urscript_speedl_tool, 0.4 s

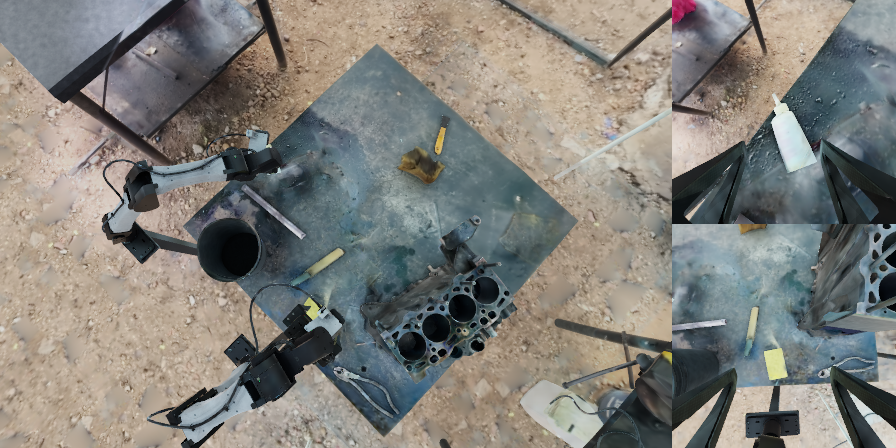R -38 934 -100, 35 88 33, 71 -1 -71, 98. L -248 1179 428, 7 83 56, 99 -1 -13, 79. Camera 1249, 0 99 16, 100 0 0

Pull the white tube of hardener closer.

speedl(in_tool([0.000, 0.000, 0.000, 0.00, 0.00, 0.00]), a=5) # right
rq_move(0) # right
speedl(in_tool([0.005, 0.009, 0.018, 0.18, -0.01, -0.15]), a=5) # left
rq_move(50) # left
